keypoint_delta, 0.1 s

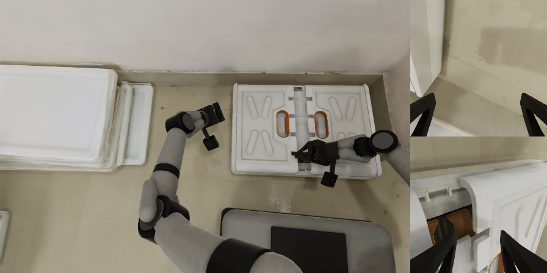R 268 876 207, -63 77 4, -77 -64 5, 45. L -57 866 360, 19 88 43, -92 32 -24, 89. Camera 969, -7 95 31, 100 8 0

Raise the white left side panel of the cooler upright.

R485513502501503499495496499 L500500500495501499504499501
